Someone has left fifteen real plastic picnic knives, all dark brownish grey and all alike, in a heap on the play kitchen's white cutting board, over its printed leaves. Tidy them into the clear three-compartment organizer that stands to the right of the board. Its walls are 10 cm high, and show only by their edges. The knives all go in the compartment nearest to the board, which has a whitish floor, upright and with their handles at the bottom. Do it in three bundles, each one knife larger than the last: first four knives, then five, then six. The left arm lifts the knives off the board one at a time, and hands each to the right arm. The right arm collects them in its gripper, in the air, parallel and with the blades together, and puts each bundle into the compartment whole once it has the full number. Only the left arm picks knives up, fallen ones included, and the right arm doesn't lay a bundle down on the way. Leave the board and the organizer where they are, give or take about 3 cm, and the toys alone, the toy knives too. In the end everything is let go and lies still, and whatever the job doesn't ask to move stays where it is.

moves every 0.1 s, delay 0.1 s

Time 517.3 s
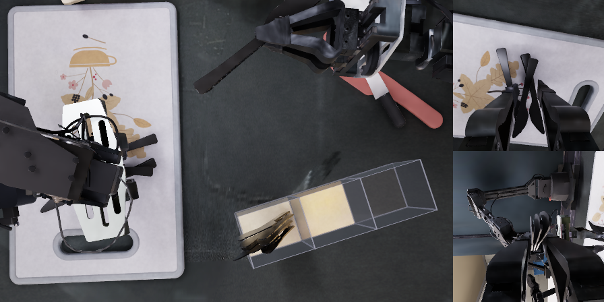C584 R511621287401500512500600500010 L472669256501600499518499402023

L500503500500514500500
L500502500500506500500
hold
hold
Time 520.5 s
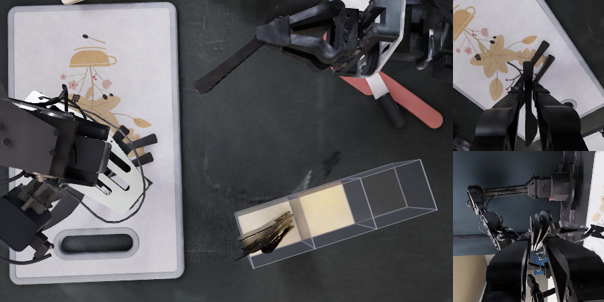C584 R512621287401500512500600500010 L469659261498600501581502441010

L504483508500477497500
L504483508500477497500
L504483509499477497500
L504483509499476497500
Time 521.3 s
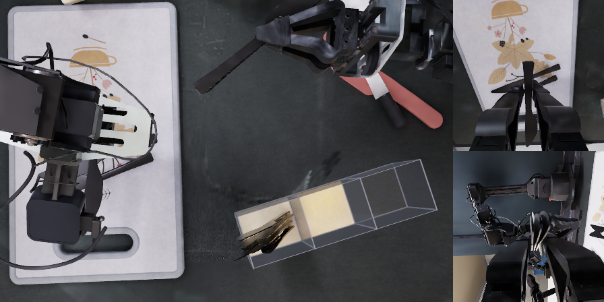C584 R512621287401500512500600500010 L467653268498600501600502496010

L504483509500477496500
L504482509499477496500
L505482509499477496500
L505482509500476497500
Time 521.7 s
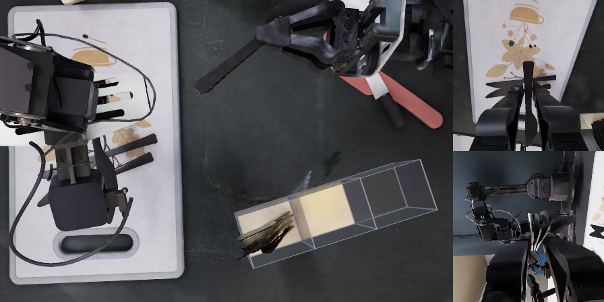C584 R512621287401500512500600500010 L466650271498600501597502524010

L505482508500476497500
L506481508500477497500
L507481508500477496500
L508480508500477496500
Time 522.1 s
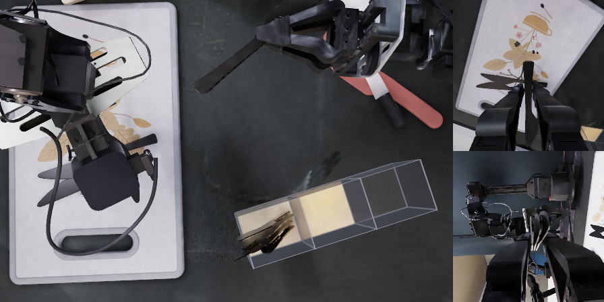C584 R512621287401500512500600500010 L466646274497600501586502552010

L508480507500477496500
L509480507500477496500
L510480506500477496500
L510479506500477496500
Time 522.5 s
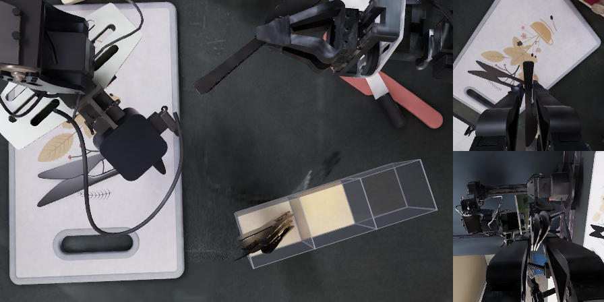C584 R512621287401500512500600500010 L466642276497600501567501574010

L510479505500476497500
L510479504500477497500
L511480504500477496500
L512481503500477496500
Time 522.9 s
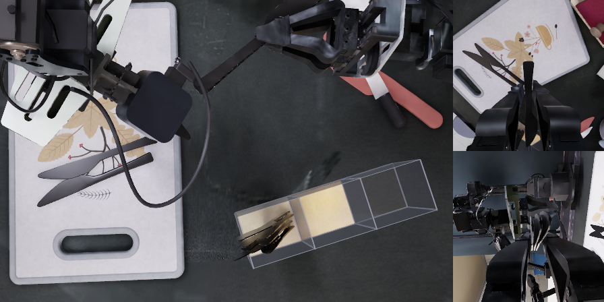C584 R512621287401500512500600500010 L468637278497600501543500590010

L513481502500477497500
L513482502500477497500
L513483501500477498500
L513483501500477498500
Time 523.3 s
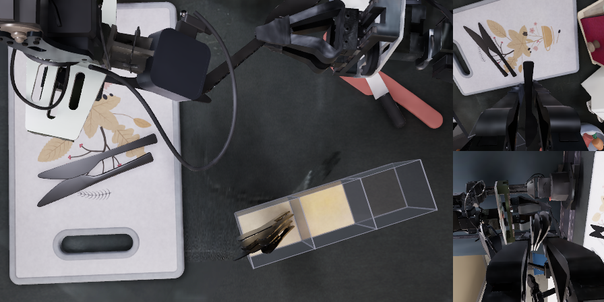C584 R512621287401500512500600500010 L470633279498600501515500599010

L513483500500477498500
L513483500500477497500
L513483500501477497500
L513483500501477497500
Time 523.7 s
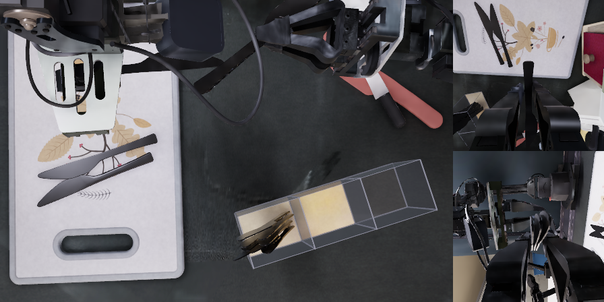C584 R512621287401500512500600500010 L473629278498600500485500599010

L513483501501477497500
L513483501501477497500
L513483500500477497500
L513483501501477497500
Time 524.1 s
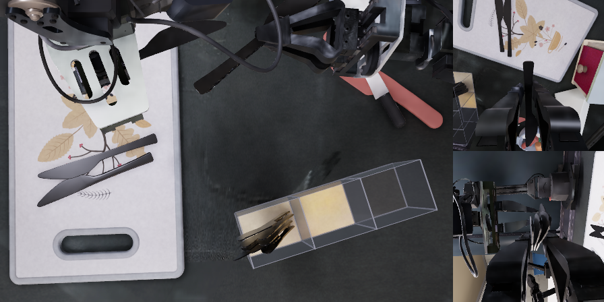C584 R512621287401500512500600500010 L475625278498600500457499590010

L513482500501477497500
L510486501501486497500
L507490501500494497500
L506493501
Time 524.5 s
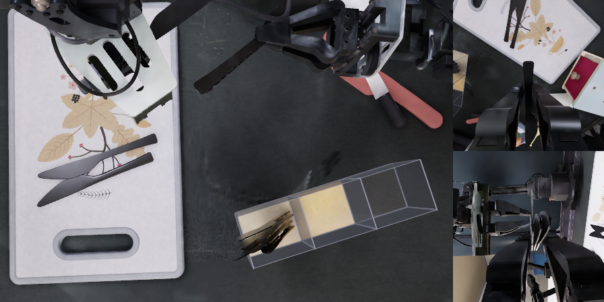C584 R512621287401500512500600500010 L478622278498600500438499579010

L506494501
L505494501
L505493502
L504495502
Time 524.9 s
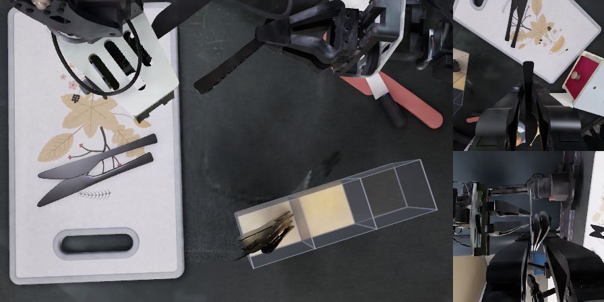C584 R512621287401500512500600500010 L478621278499600500438499578010

L502497501
L502497500
L501498501
hold
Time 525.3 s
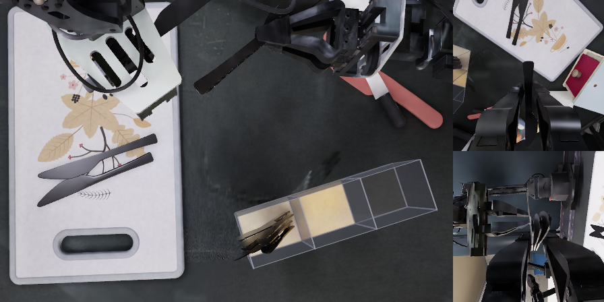C584 R512621287401500512500600500010 L479621278500600500437500578010

hold
hold
R500500500500500500528 L508499500
R500500500500500500528 L516499500
R500500500500500500522 L528501500
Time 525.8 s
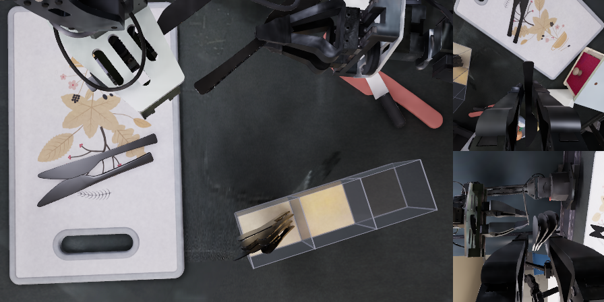C584 R512621287401500512500600500025 L481620279501600500437501578010

L535503500
L540503499
L540503499
L537502499
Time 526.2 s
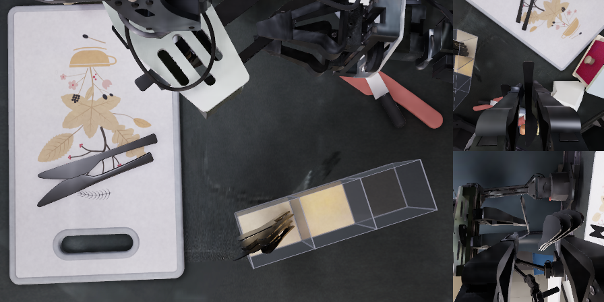C584 R512621287401500512500600500037 L493620279501600500437500578010

L534502499
L524501499
L516501499
R500500500500500500463 L508500499
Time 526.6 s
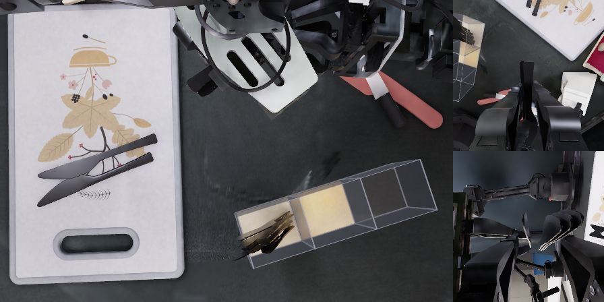C584 R512621287401500512500600500037 L504620279501600500437500578010

R500500500500500500463 L503501499500501501504
R500500500500500500476
R500500500500500500487
R500501500500500500487
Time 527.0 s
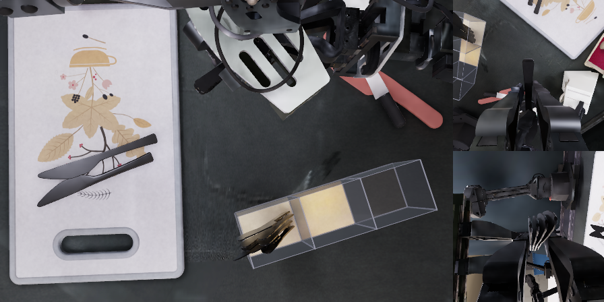C584 R512621287401500512500600500014 L505620279500600500437500578010

R500500500500500500487
L500500499500501500514
L500500499500501500510
L500500499500500500506
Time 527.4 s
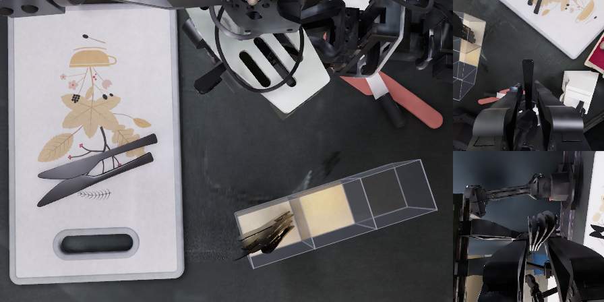C584 R511621287401500512500600500014 L505620279500600500437500578017

hold
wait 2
L498494498
L495489497
L484487494
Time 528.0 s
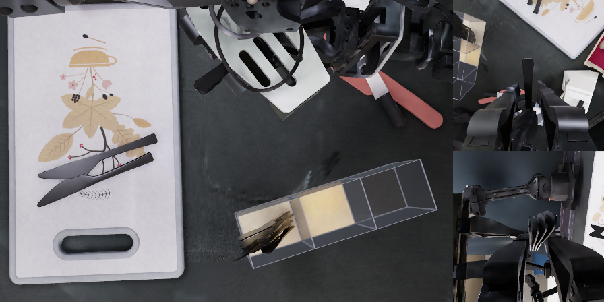C584 R511621287401500512500600500014 L505619279500600500437500578020

L473486490
L469488493500509499500
L470493499500517500500
L472499505500521500500
